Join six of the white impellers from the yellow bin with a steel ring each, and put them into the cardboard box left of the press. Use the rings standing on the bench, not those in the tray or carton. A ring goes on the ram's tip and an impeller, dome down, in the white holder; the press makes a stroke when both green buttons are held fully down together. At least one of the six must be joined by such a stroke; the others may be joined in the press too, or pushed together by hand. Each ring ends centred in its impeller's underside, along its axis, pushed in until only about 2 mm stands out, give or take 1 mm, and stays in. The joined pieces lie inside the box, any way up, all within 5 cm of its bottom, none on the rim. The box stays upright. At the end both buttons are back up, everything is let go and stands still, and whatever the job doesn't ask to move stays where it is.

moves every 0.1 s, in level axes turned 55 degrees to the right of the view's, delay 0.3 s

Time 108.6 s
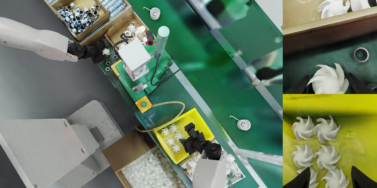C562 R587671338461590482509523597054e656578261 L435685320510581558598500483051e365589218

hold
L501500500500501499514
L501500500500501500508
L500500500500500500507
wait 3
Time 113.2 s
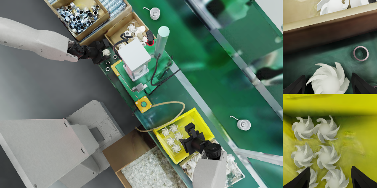C562 R587671338461590482509523597054e656578261 L435686320511581558598500482061e365590218

L500498502501497508500
L500496503502494516500
L505496504504493518500
L513497502504493516500
L509500500501496509460
L509500500500500502460
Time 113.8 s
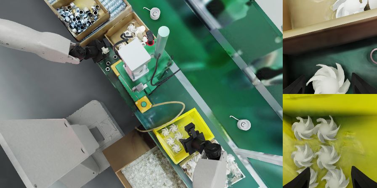C562 R587671338461590482509523597054e656578261 L431685321493580560598517489061e367593219

L502499501500501500460e502504497
L497499501500500501460e501502496
L499501499500500500460
L498502498497500492490
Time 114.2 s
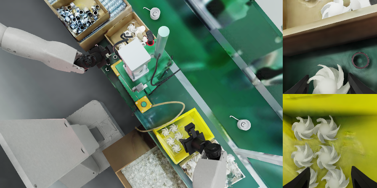C562 R587671338461590482509523597054e656578261 L436685321483577561596526493051e372601220

L497502499494500485490
L493500499493499482490
L490500501493499483490
L494500500496500490490
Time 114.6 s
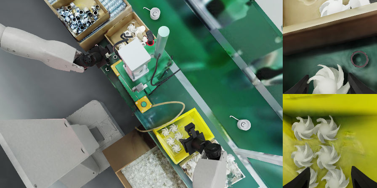C562 R587671338461590482509523597054e656578261 L437685321489580559598519492051e371600219

L495500500
L498500500
hold
hold
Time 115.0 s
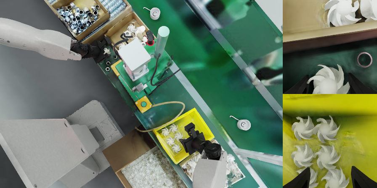C562 R587671338461590482509523597054e656578261 L434685321505585553600500492051e367593219

hold
hold
hold
L501503499498500499490
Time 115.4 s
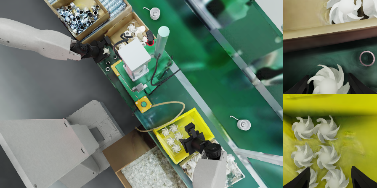C562 R587671338461590482509523597054e656578261 L434685321504585552600500492051e367593219

L502508499495500498490
L501511497495500498490
L499513496496499499490
L499514492496500500490
L499516490496500500490
L498518488496500500490
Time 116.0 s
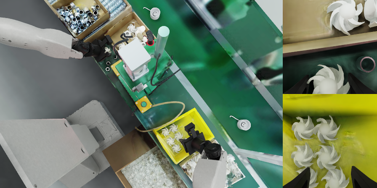C562 R587671338461590482509523597054e656578261 L434685322506586551600498492051e367594219

L498520487496500500490
L497511489497500501490
L497500493
L497501493
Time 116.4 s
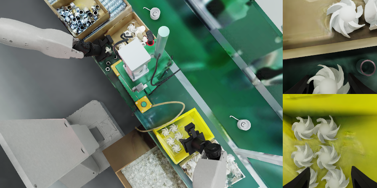C562 R587671338461590482509523597054e656578261 L435686323506586551600497493051e368595220

L500502493
L499502496
L499503496
L499503496
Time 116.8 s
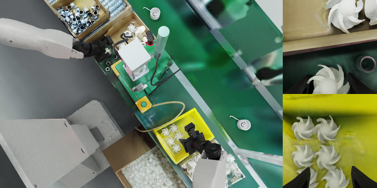C562 R587671338461590482509523597054e656578261 L435687322506587550600497492051e368595219

L499502496
L499502496
L499502497
L500502498
L500502498
L500502498
L500502499
L500502499
hold
hold
hold
L499501499
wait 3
L500488499500502500490
L500475500499503500490
L502452504498509501490
L505432514499514501490
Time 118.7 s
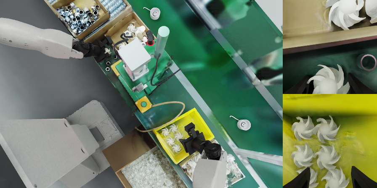C562 R587671338461590482509523597054e656578261 L435687321506587548600497492051e367593219

L507426531502509501490
L507432542505501501490
L512456541506494500490
L514474539507490499490
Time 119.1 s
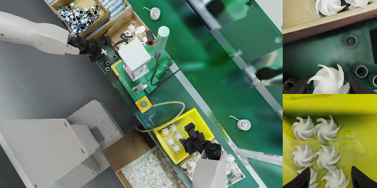C562 R587671338461590482509523597054e656578261 L436674317511592538598497480051e364586221

L515486529506491499490
L511487525505493499490
L507487519505495499490
L503487517505496500490
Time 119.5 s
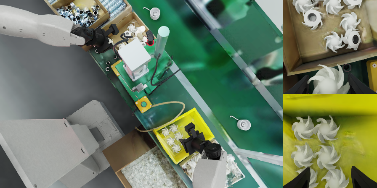C562 R587671338461590482509523597054e656578261 L438660330505590543599500488051e365588226

L501488513504498500490e500497507
L501489511504499500490e498495506
L500486511504499500490
L499488509504499500490
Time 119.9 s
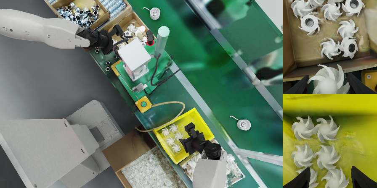C562 R587671338461590482509523597054e656578261 L440661333503590544600500493051e368593229

L500489508504499499490
L500489508503499499490
L499493505
L500495504
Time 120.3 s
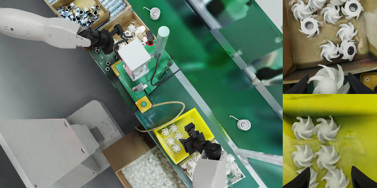C562 R587671338461590482509523597054e656578261 L441660334503589545600500494051e368592230

L500497502
L501498501
hold
hold
